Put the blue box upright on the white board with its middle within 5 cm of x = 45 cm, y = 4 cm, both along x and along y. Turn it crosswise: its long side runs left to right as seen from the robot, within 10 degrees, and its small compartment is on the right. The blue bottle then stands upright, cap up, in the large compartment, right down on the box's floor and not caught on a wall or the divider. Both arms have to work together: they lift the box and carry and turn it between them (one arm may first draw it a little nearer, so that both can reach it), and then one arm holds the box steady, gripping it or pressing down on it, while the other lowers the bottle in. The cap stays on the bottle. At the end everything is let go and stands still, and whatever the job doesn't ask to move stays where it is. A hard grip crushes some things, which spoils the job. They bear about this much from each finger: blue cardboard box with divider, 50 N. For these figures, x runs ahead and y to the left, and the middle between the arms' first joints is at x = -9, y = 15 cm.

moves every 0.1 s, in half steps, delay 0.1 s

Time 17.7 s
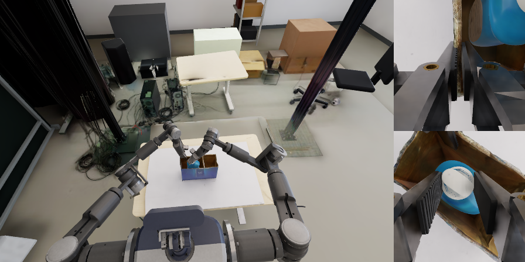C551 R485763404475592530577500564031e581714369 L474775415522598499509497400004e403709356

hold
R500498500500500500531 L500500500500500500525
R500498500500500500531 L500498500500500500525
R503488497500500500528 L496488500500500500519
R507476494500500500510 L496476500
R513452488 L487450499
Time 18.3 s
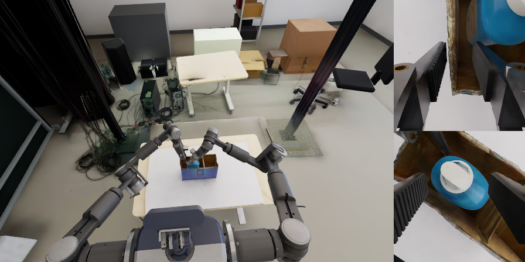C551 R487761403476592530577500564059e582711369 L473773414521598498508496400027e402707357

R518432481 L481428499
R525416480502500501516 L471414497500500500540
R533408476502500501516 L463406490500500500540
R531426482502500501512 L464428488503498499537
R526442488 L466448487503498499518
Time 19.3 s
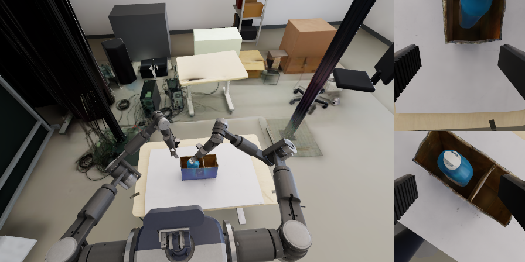C551 R495739396475592531577499564074e586701371 L463751410521598498508496400073e395701359

hold
hold
hold
hold
hold
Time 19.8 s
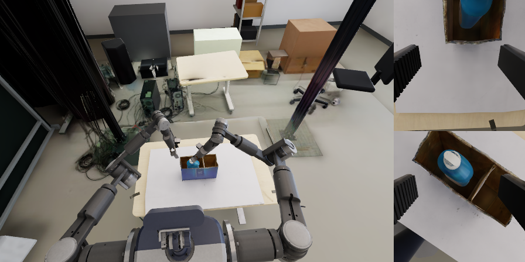C551 R495739396475592531577500564074e586701371 L463751410521598498509496400073e395701359

hold
hold
hold
hold
hold
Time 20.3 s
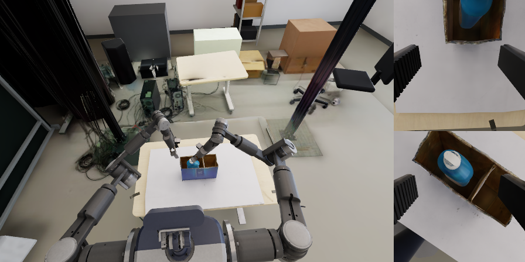C551 R495739396475592531577500564074e586701371 L463751410521598498509496400073e395701359

done
